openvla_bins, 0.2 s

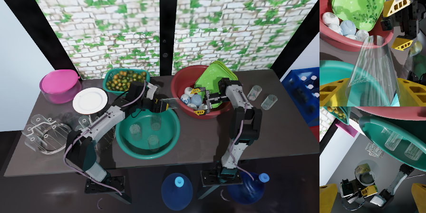R 187 -23 937, -93 18 32, 19 98 1, 93. L 19 -11 897, 84 3 55, 52 24 -82, 55. Camera 995, -3 -57 -82

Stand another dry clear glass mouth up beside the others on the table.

122 127 129 126 123 129 254 134 126 129 127 133 122 40
